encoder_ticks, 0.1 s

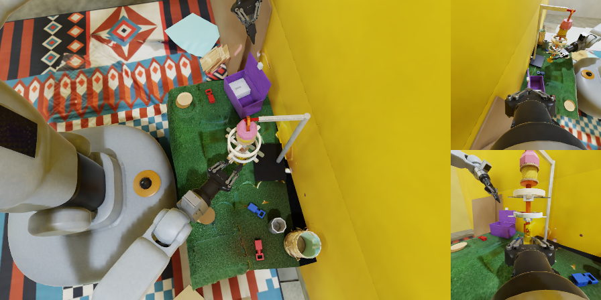R joints -54 52 -24 95 34 6 8, 519 -4 76, 77 60 -20, 61 -79 0, 28. L joints -15 -40 48 -50 -29 11 80, 624 322 214, 15 -55 -82, -96 -26 0, 0. Camera 422 -247 848, 7 34 -94, 98 -19 0
1435,2636,1775,3131,2437,2121,2142,28,1879,1594,2594,1480,1722,2171,2960,0

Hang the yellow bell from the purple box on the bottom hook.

1435,2636,1775,3131,2437,2121,2142,25,1879,1594,2595,1480,1721,2171,2960,0
